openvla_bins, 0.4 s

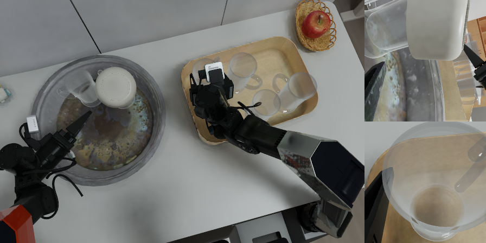R 63 -128 780, -18 -75 63, 98 -20 4, 70. L -243 -10 732, 60 -73 33, 36 -11 -92, 91. Camera 839, 0 -25 -97

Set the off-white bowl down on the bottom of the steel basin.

127 127 127 129 127 129 234 129 128 128 126 130 129 255
